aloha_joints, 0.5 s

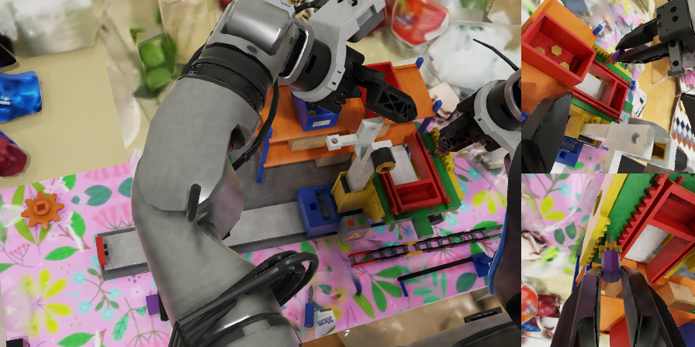R joints -95 -74 100 -6 -60 -45 18, 276 -173 131, 23 11 -97, -37 93 2, 14. L joints -92 26 -61 40 -71 62 -45, 303 -72 204, -16 -79 -59, -77 -27 57, 80. Camera 20 194 715, 40 -21 -89, -28 -95 10
[-1.613, 0.461, -1.067, 0.696, -1.237, 1.077, -0.782, 0.98, -1.653, -1.298, 1.751, -0.099, -1.039, -0.794, 0.308, 0.17]

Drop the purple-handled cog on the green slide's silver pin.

[-1.622, 0.457, -1.062, 0.707, -1.238, 1.072, -0.791, 0.99, -1.638, -1.274, 1.756, -0.074, -1.037, -0.785, 0.306, 0.00]
